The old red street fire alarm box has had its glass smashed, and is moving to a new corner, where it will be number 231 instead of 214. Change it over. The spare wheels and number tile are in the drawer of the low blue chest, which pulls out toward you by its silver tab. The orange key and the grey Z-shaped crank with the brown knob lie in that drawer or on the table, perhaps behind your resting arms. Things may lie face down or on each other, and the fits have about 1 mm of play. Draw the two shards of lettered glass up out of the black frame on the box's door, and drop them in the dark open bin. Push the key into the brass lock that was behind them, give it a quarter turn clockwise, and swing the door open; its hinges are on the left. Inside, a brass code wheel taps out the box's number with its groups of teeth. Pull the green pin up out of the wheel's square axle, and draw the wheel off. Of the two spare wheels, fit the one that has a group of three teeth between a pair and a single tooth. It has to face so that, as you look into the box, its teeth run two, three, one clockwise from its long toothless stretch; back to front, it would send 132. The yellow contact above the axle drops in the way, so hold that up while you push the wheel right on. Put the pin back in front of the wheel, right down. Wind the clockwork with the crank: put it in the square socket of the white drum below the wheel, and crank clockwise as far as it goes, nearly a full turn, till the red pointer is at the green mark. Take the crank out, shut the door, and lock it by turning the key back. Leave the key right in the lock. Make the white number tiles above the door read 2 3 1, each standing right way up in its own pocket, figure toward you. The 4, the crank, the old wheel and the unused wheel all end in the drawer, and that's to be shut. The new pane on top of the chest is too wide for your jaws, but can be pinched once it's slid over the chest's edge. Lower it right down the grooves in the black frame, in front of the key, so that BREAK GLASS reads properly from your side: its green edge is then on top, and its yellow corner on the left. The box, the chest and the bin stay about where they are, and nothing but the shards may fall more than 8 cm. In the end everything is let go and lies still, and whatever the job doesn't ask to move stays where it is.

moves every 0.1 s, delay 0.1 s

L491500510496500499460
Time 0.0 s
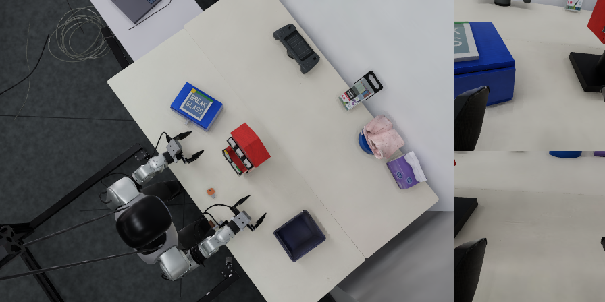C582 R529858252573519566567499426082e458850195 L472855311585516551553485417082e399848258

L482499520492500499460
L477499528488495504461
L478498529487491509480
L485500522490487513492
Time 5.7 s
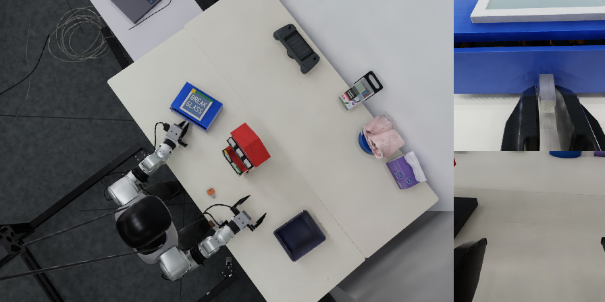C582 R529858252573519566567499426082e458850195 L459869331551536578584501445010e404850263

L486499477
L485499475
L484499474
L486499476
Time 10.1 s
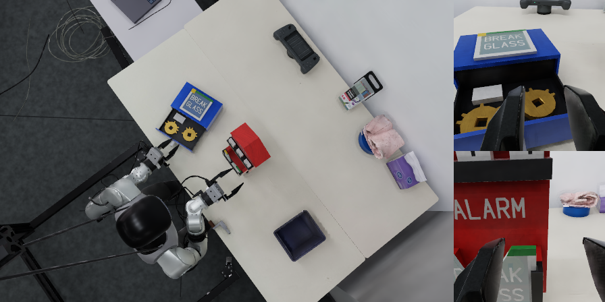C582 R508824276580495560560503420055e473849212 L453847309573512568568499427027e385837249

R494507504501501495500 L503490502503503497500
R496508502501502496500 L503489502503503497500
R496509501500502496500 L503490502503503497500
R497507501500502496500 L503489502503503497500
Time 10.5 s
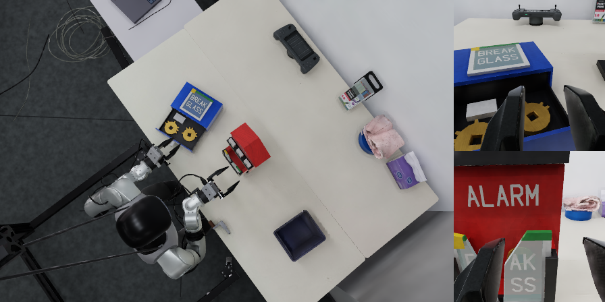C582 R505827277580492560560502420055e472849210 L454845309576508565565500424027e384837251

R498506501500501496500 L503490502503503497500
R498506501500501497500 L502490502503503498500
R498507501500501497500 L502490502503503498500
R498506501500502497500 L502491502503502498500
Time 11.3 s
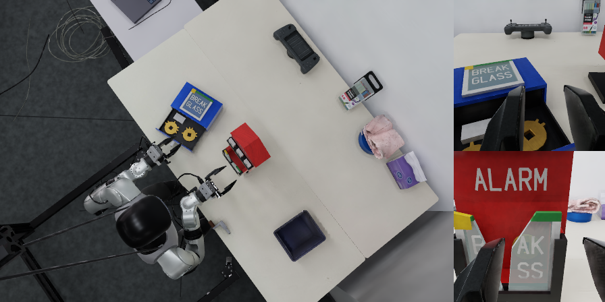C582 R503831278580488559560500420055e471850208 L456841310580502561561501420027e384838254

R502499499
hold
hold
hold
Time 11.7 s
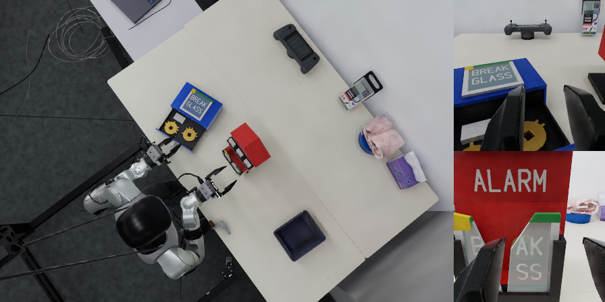C582 R503831278580487559559500420055e471850209 L456840310579502561561501421027e383837254

R506500504
R511501508501501500500
R509501508
R508501507
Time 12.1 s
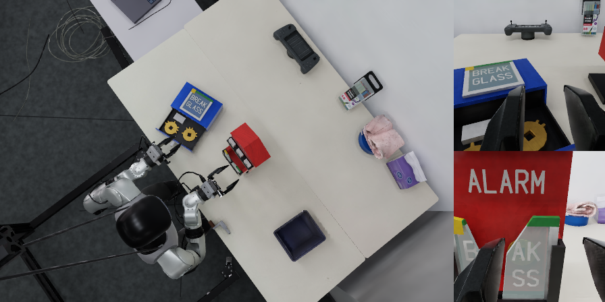C582 R506831279581486558558498419055e472849209 L456840310579502561561501421027e383837254

R507499507
R507498507
R504499505
R504499505
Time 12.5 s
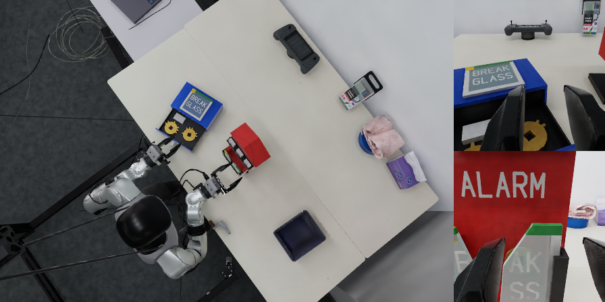C582 R509830281581485557558498418055e473849211 L456840310579502561561501421027e383837254

R504499506
R506498507
R505499506
R503499504
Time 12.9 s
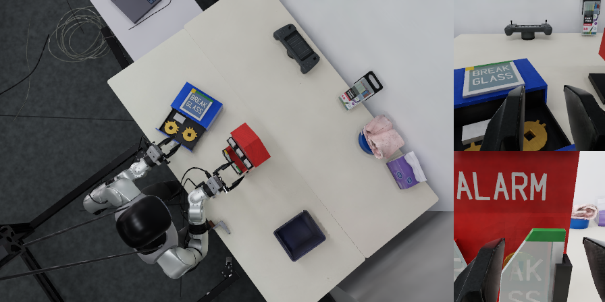C582 R511830282581486557557498418055e474849212 L456840310579502561561501421027e383837254

R501499502
R500499502
R499499502
R499499502
R499499502
R499499502
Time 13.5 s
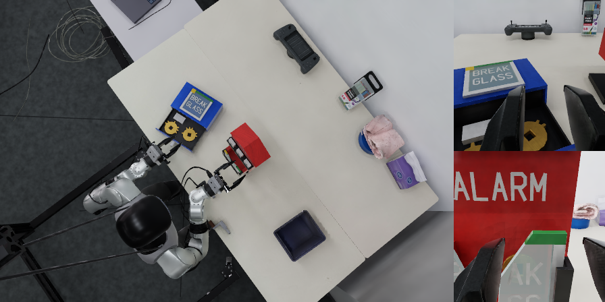C582 R511830283581486557558499418055e474848213 L456840310579502561561501421027e383837254

hold
hold
hold
hold
R500500500500500500466
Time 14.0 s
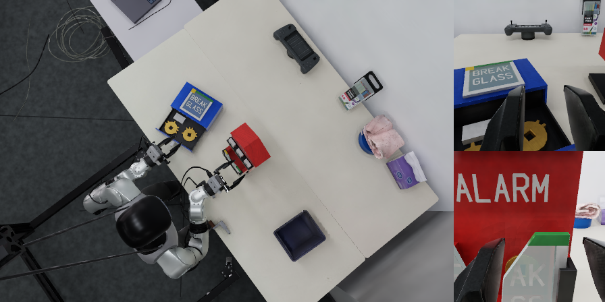C582 R511830283581486558558500419055e474848213 L456840310579502561561501421027e383837254

R500500500500500500466
R500500500500500500479
R501500499500500500487
R501500499500500500487
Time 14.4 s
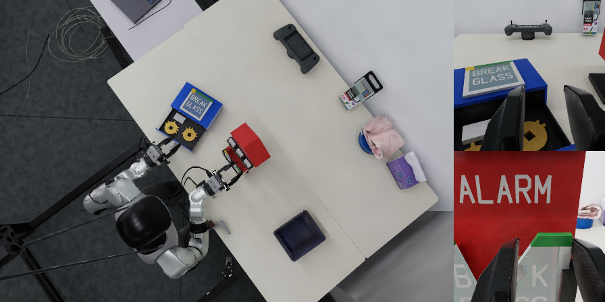C582 R511830283580486558559500419034e475848213 L456840310579502561561501421027e383837254

R501500499500500500487
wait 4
R500495500
R500489500
R499481500
R500475500
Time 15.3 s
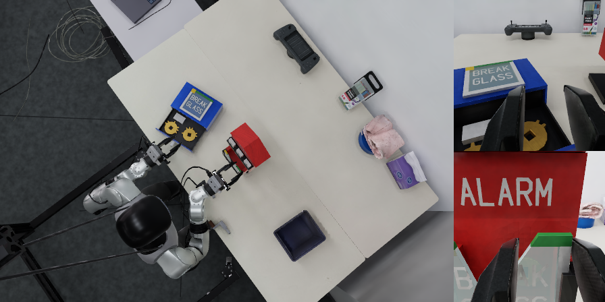C582 R511827284580487559559500420034e475848214 L456840310579502561561501421027e383837254

R500475500
R500476500
R499476500
R499476500
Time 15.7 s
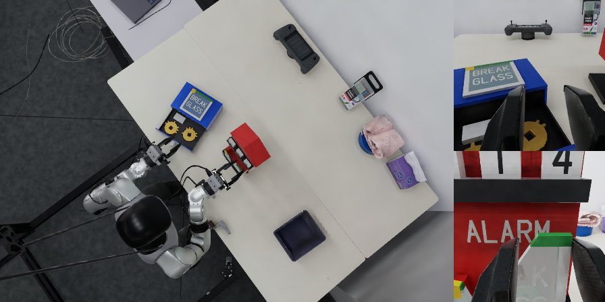C582 R511818284580486559559500419034e477846219 L456840310579502561561501421027e383837254

R499476500
R500476500
R500485500
R500494501
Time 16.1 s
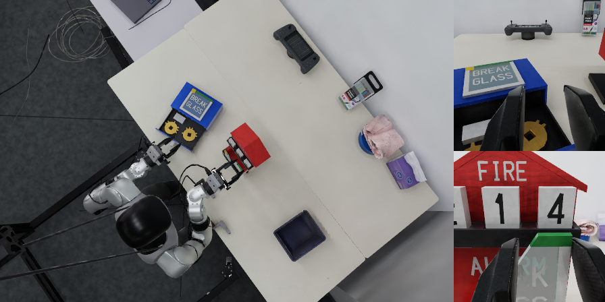C582 R511810283581486557558500419034e478844224 L456840310579502561561501421027e383837254

R498500502
R498499502
R498499502
R498499503
R498499502
R498499502
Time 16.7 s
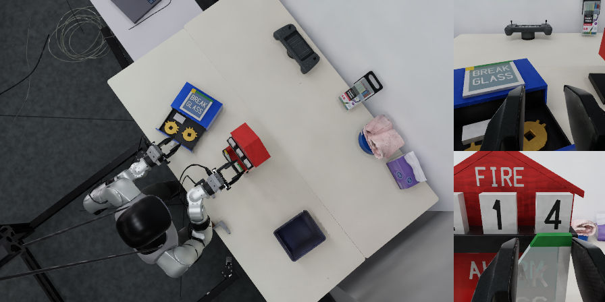C582 R511810283581486557558500419034e478843225 L456840310579502561561501421027e383837254

R498500501
R499500501
hold
hold
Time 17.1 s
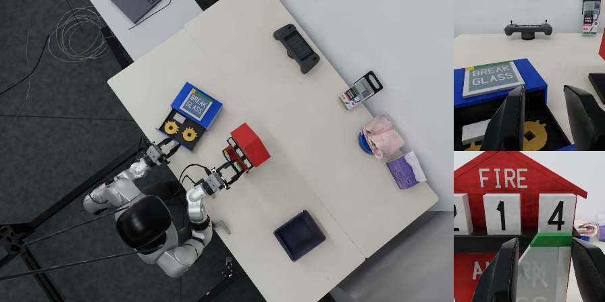C582 R511810283580486558558500419034e478844224 L456840310579502561561501421027e383837254

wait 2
R507498489
R514496479
R521495469
R523496466499499501490
R521497470
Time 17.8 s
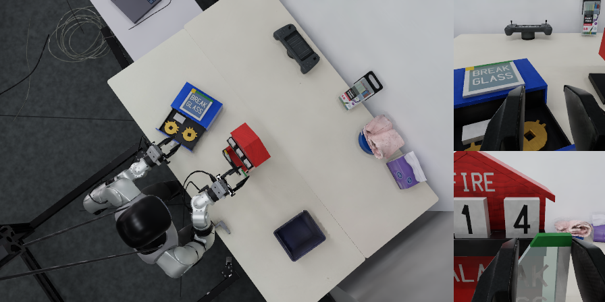C582 R517809275580487558559500419034e481844219 L456840310579502561561501421027e383837254

R522502471
R525506471
R526506470
R527506471
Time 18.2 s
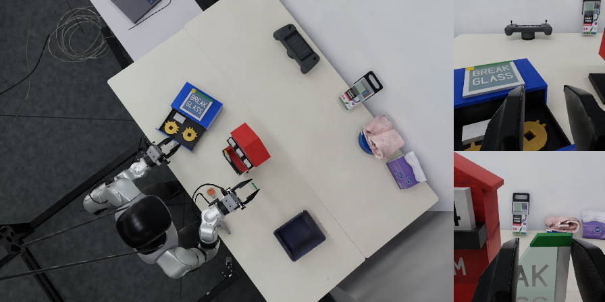C582 R525812265580489559559499420033e482845208 L456840310579502561561501421027e383837254

R528508472501500501490
R529510473
R530510473500501501490
R531511472499502501490
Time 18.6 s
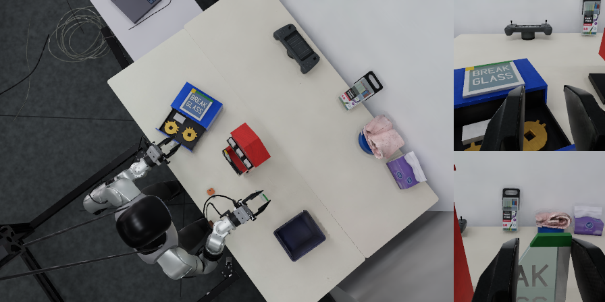C582 R535816256580491560560501420033e482845198 L456840310579502561561501421027e383837254

R531510472499502501490
R531510471499502502490
R532510470498501503490
R532509471498501503490
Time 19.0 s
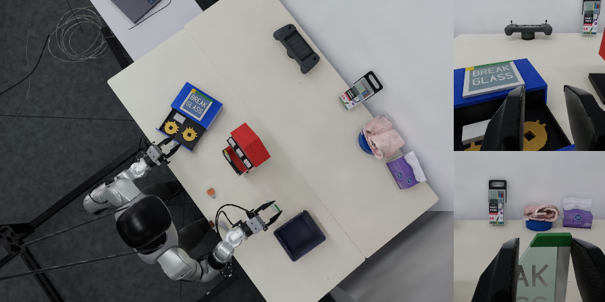C582 R545821248580495559559501420033e482844192 L456840310579502561561501421027e383837254

R532508469497501503490
R532507468497501503490
R532505468497502504490
R532504468497501504490
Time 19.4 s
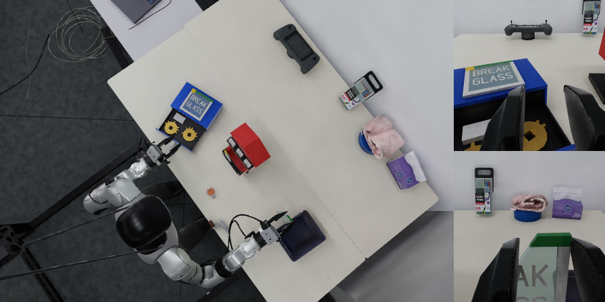C582 R556825239580502560560501420033e485840188 L456840310579502561561501421027e383837254

R532501467496500504490
R528499470496500504490
R526498471497500504490
R524497473497500504490
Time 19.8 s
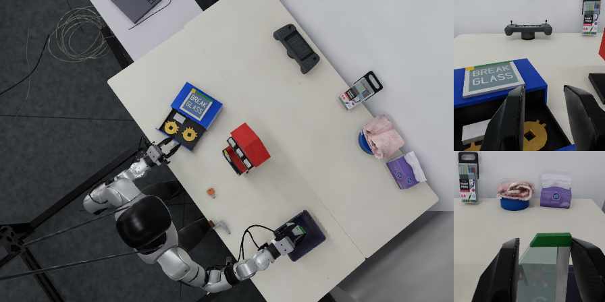C582 R565827230579510561561501421033e489835185 L456840310579502561561501421027e383837254

R519496477498501503490
R510503485
R504509491
R502509494500501497490
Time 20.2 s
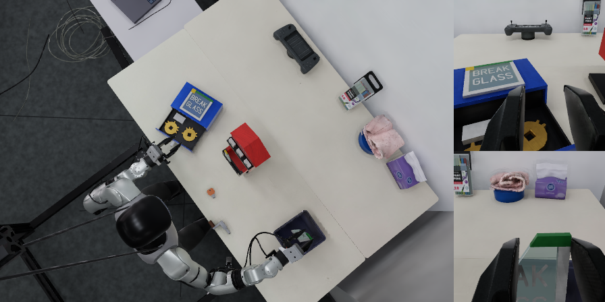C582 R569829226578513561562503421033e492832185 L456840310579502561561501421027e383837254

R502506494
R502503494
R502503494
R502505494
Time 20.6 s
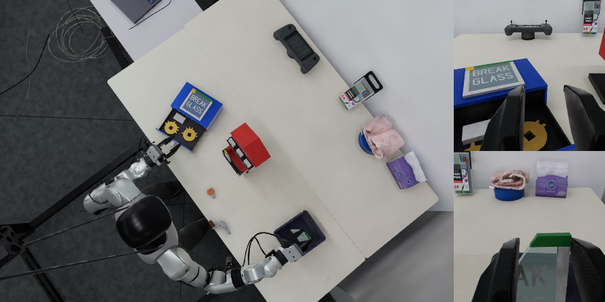C582 R569833226578513562562503421033e490834185 L456840310579502561561501421027e383837254

R502504494
R502503494
R502504495
R502502495
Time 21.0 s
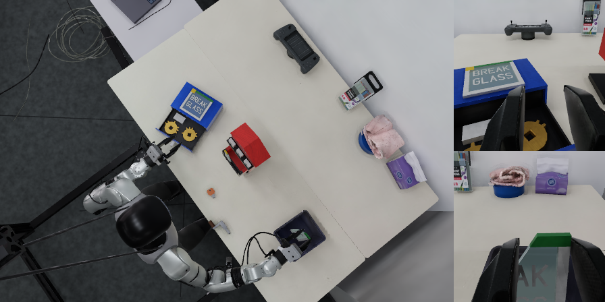C582 R569836226578513562562503421033e490835186 L456840310579502561561501421027e383837254

R502499494
R502496494
R502496495
R502496495
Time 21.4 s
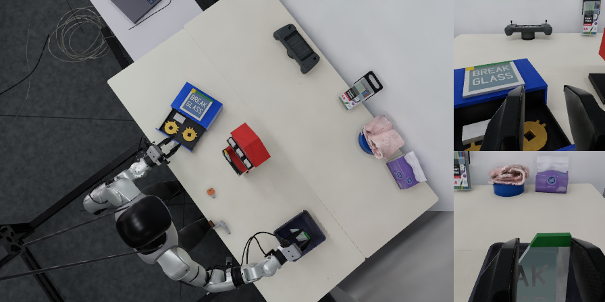C582 R569837226578513561562503421033e490835186 L456840310579502561561501421027e383837254

R502496495
R502496495
R501497496
R501497497
R501498498
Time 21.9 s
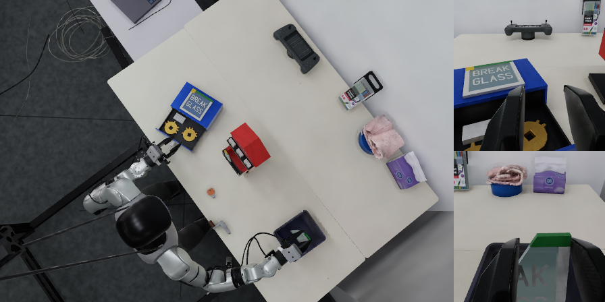C582 R570836225578512561561502421033e490835186 L456840310579502561561501421027e383837254

hold
hold
hold
hold
R500499500500500500516
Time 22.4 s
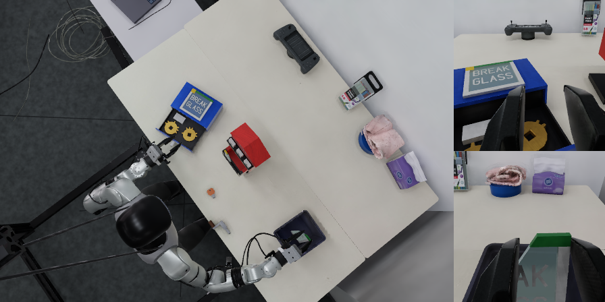C582 R570836225579512561561502421033e490835186 L456840310579502561561501421027e383837254

R500500500500500500516
R500500501500500500511
hold
hold
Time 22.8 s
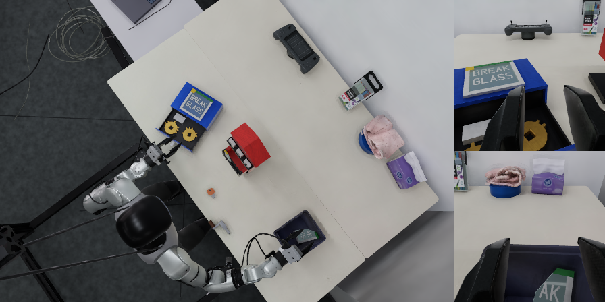C582 R570836225579512561561501421047e490835186 L456840310579502561561501421027e383837254

hold
hold
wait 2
R499496501
R500490501
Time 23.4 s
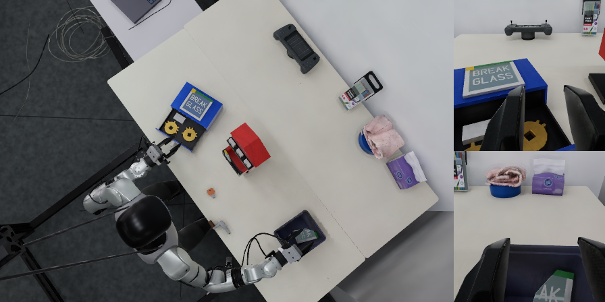C582 R570836225578512561561501421047e490835185 L456840310579502561561501421027e383837254

R489488507495501501500
R478488512491502500500
R467490519489501501500
R465491521488500501500
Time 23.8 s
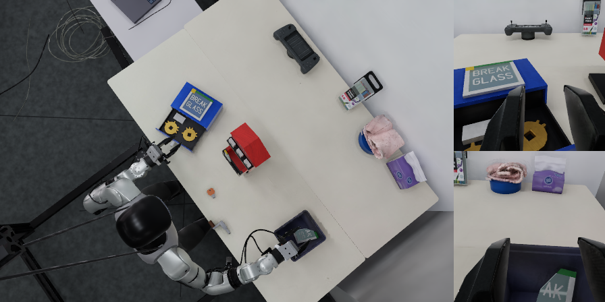C582 R564832228580518558559493420047e489834184 L456840310579502561561501421027e383837254

R467493520488500501500
R467496519489500501500
R467498520490500501500
R465497522490499501500
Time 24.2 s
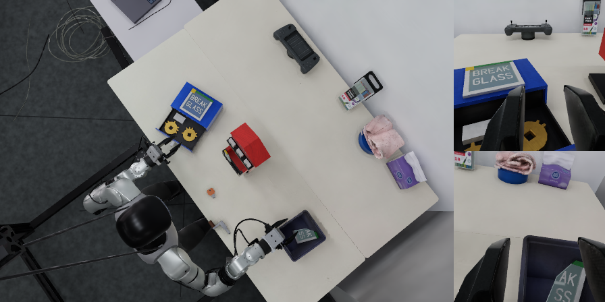C582 R553828235580524555559482421047e489835185 L456840310579502561561501421027e383837254

R464501523491499502500
R464504524492498502500
R464506524493497502500
R465507524494497501500
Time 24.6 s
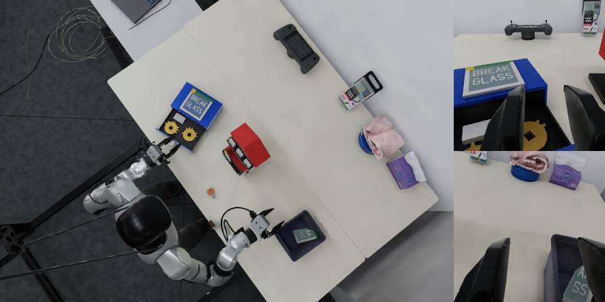C582 R541826245579528554560476424047e491837193 L456840310579502561561501421027e383837254

R466508525495496501500
R467508525496496500500e498505522
R466508529498495500500
R464509532501494501500
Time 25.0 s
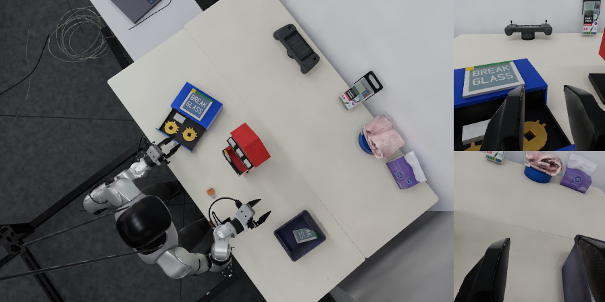C582 R530826253579527555561473426047e490841204 L456840310579502561561501421027e383837254

R465508532501495501500
R466505531502496500500
R466504532502497500500e491503518
R468504531502498500500e492502515
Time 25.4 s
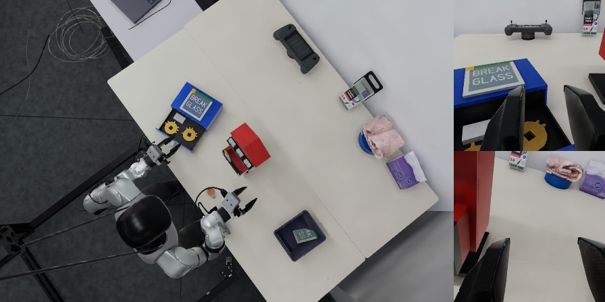C582 R518827264576524560565476428047e485843213 L456840310579502561561501421027e383837254

R468503531503500500500
R467503531504502499500
R468501530504503498500
R470501531507504496500
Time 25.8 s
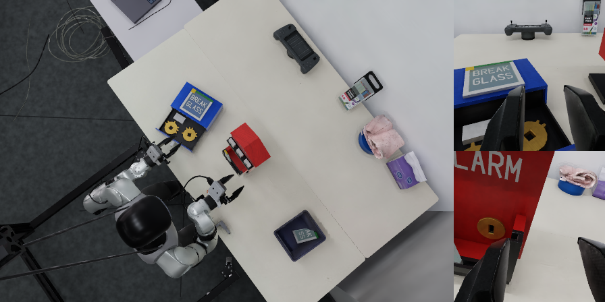C582 R507827274578520560563478425047e481844220 L456840310579502561561501421027e383837254

R471502531510504495500e480503514
R475502528511504495500e479504510
R479502525513502495500
R484504521513500494500
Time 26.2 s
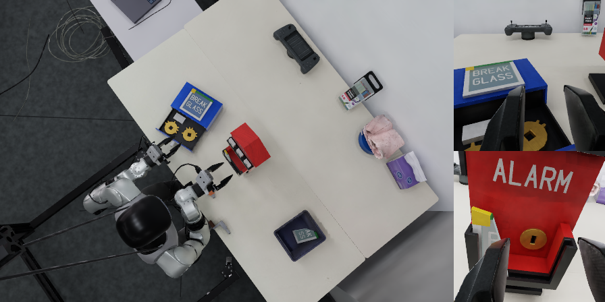C582 R499828283581509557558485420047e476845224 L456840310579502561561501421027e383837254

R486505518513499495500
R489504513509499496500e487505498
R490503511508499497500e485505498
R492501509508499497500
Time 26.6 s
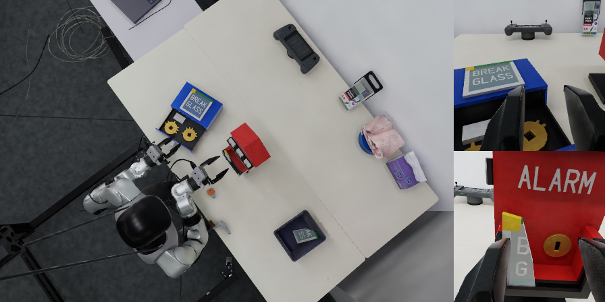C582 R497830288582498557557492418047e474846223 L456840310579502561561501421027e383837254

R492500509508498497500
R491502509508498498500
R491503509507498498500
R491503509507498497500
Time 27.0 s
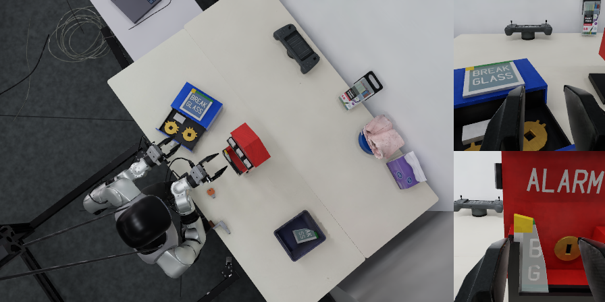C582 R496831290582490557557497418047e472846223 L456840310579502561561501421027e383837254

R491501507505498498500
R492499505503498499500e490502501
R493498504e491502501
R495498502
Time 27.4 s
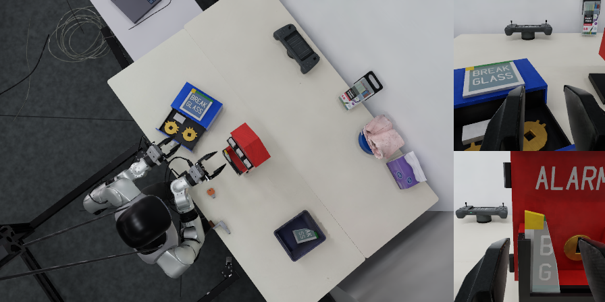C582 R495831292581487558558500419047e471846223 L456840310579502561561501421027e383837254

R496498502
R496499502
R496499502
R497500501
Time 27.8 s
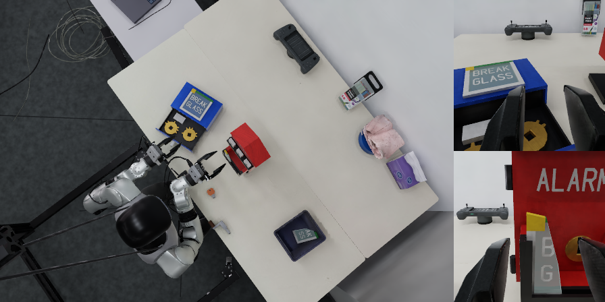C582 R494831292581487558558500419047e470847223 L456840310579502561561501421027e383837254

R498500501
hold
hold
hold
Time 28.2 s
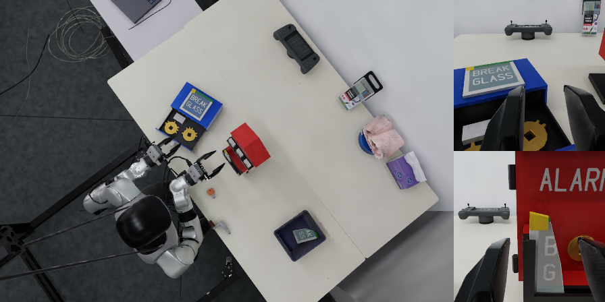C582 R494831292580487558559500419047e470847224 L456840310579502561561501421027e383837254

hold
R504499503501500501494
R509499507501500501494
R509499506
R509501506
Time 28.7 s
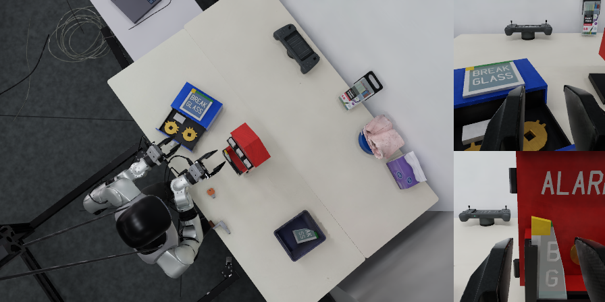C582 R495830294580486558559500419042e470846224 L456840310579502561561501421027e383837254

R509501506
R509500506
R506500503
R506500503
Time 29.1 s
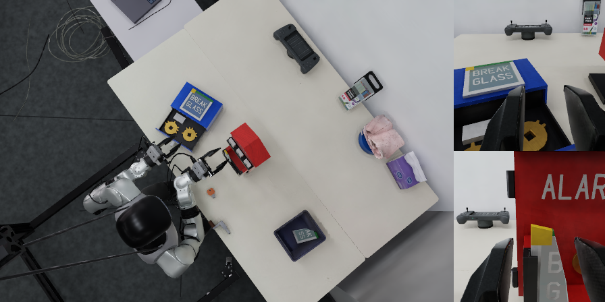C582 R498830295580485558558500419042e471845226 L456840310579502561561501421027e383837254

R507500505
R508500506
R507500505
R505500503
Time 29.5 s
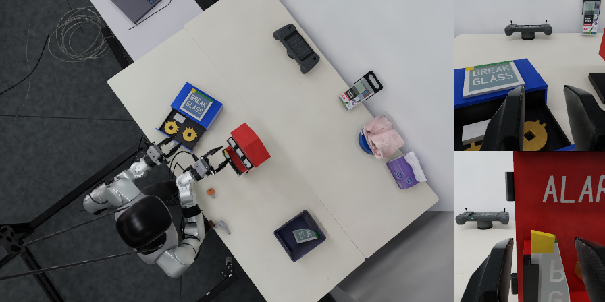C582 R500830297580485558558500419042e472845227 L456840310579502561561501421027e383837254

R503500501
hold
hold
hold
R501500500500500501467
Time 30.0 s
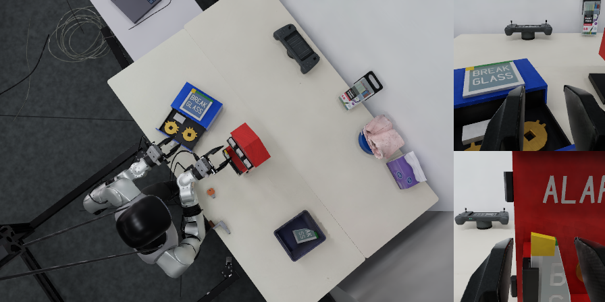C582 R500830297580486558558500419042e472844227 L456840310579502561561501421027e383837254

R501500500500500501467
R501500500500500500480
R501500500500500500489
R500500500500500500489
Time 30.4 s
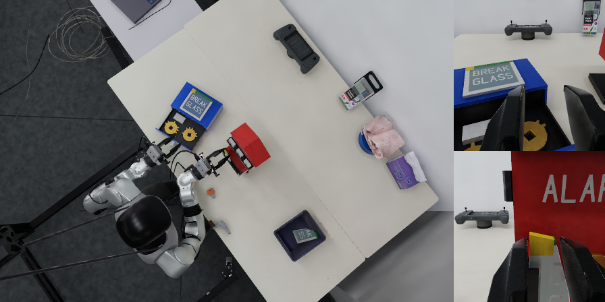C582 R500830297580486558558501419021e472844227 L456840310579502561561501421027e383837254

R500500500500500500489
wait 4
R500494500
R501488499
R501480499
